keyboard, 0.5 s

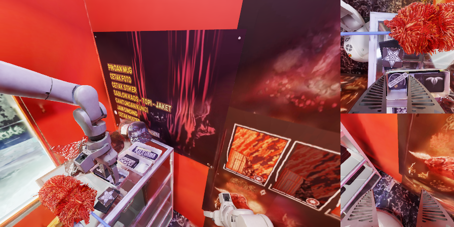R 250 857 381, -1 88 48, 100 2 -1, 119. L -274 569 400, 0 100 0, -88 0 48, 55. Base. Camera 644, 0 50 87, 100 0 0

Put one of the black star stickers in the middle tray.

R> x1 L> a11 f7 s49 e4 l1 x1
